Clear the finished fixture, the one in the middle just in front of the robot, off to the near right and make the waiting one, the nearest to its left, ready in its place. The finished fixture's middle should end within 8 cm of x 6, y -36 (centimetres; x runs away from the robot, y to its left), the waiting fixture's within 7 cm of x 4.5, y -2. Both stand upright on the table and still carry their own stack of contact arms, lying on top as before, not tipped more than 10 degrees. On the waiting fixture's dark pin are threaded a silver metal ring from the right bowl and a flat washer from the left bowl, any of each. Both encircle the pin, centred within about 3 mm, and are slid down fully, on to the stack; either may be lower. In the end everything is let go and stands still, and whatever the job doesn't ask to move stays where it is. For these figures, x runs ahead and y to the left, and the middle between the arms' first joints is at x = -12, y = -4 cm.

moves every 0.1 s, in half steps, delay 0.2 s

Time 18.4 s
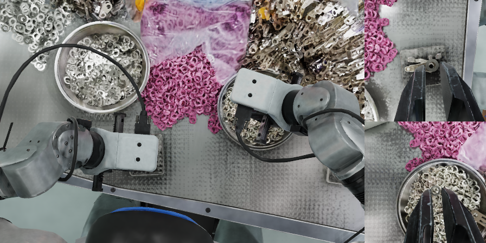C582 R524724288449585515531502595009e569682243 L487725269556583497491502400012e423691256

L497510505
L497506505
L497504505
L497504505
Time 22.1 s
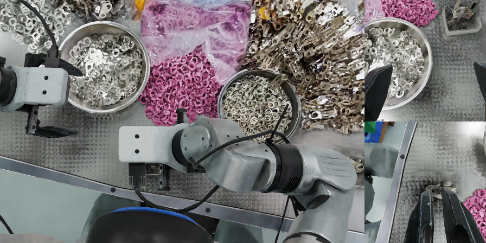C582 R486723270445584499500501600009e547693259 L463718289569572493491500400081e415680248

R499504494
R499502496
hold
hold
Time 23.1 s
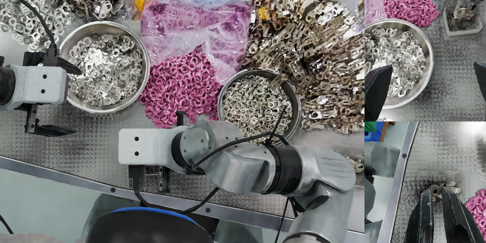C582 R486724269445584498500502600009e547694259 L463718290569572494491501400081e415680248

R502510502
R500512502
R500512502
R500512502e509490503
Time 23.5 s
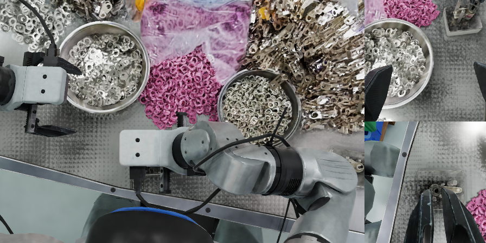C582 R486725269445584498499501600009e547694258 L463718290569572494491500400081e415680248

R502508502e509488505
R502504498
hold
hold
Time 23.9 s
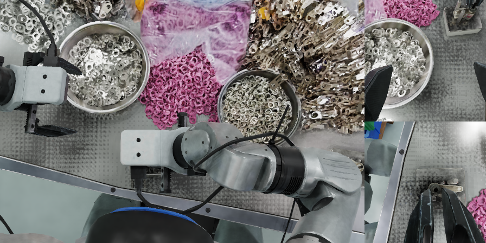C582 R486727269446584499500501600009e548693258 L463718290569572494491500400081e415680248

hold
hold
hold
hold
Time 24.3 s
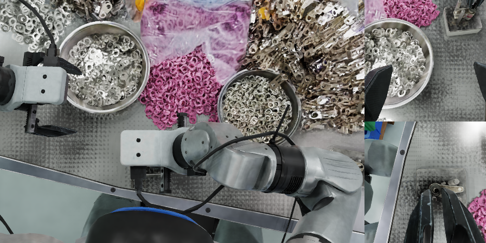C582 R486727269445584499500501600009e549693258 L463718290569572494491500400081e415680248

R500500500500500500514
hold
hold
R498500500500500500492
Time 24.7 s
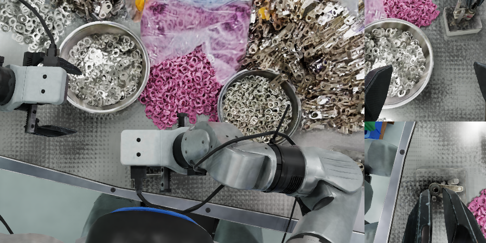C582 R486727269446584499500501600015e549693258 L463718290569572494491500400081e415680248

R500484502500500500491
R502468502500500500494
R534460509500500502504
R563464517501500504505
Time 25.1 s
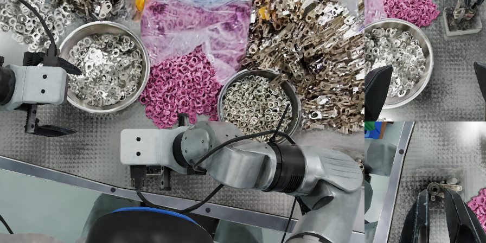C582 R487726270446584499500501600013e550692258 L463718290569572494491500400081e415680248

R577474525501498508522e593442461
R564478519499494518519e583450449
R557484515497492521529
R555488514499492522520
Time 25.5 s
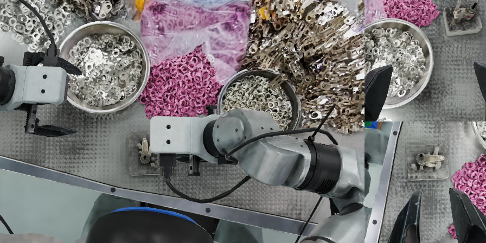C582 R498721274445584501501500600029e559685255 L463718290569572494491500400081e415680248

R556486522503494520529
R561484527503496518520
R552484524504496516522
R546488521504498514512
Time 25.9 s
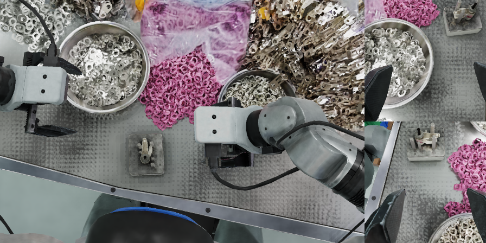C582 R508720275437577497499503600061e569680246 L463718290569572494491500400081e415680248

R528492514503498508507
R516494510
R507496505
R505498503
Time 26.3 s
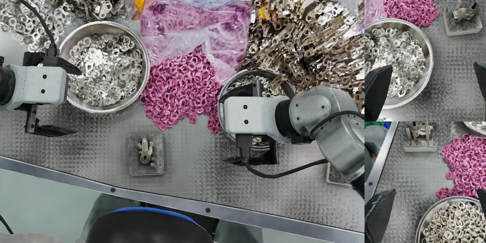C582 R515718279431572496496502600082e571679241 L463718290569572494491500400081e415680248

R505498503
R505498503
hold
hold
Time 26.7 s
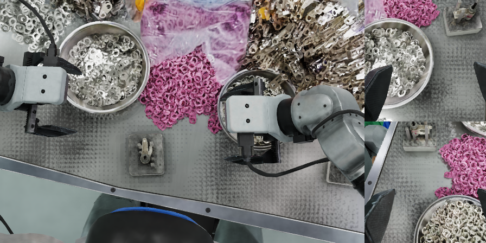C582 R515718279431572497496501600082e571679241 L463718290569572494491500400081e415680248

hold
hold
hold
hold
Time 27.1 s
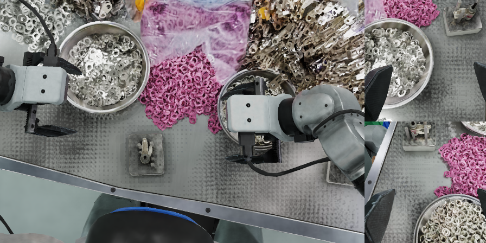C582 R516718279431572497497501600082e571679241 L463718290569572494491500400081e415680248

hold
hold
hold
hold
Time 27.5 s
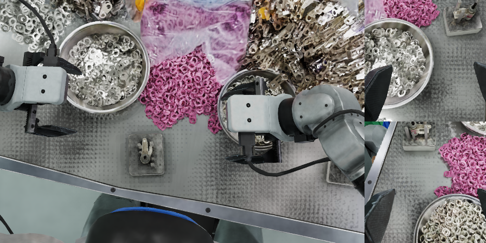C582 R516718279431572497497501600082e571679241 L463718290569572494491500400081e415680248

hold
hold
hold
hold
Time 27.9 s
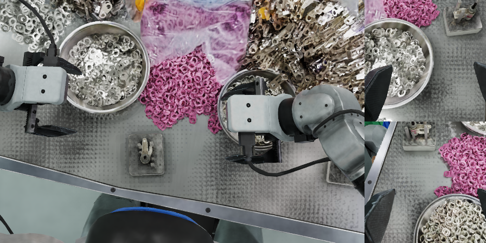C582 R516718279431572497497501600082e571679241 L463718290569572494491500400081e415680248

done
